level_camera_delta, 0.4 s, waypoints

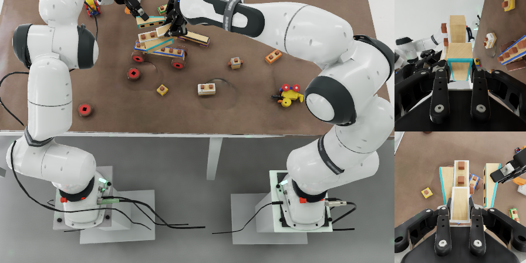R -103 934 732, -53 85 -1, -24 -14 96, 32. L -182 962 797, 66 16 -73, 1 98 22, 32. Camera 1153, 0 93 36, 100 0 0

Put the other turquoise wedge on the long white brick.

R500500500500500500468 L513498483495496501468
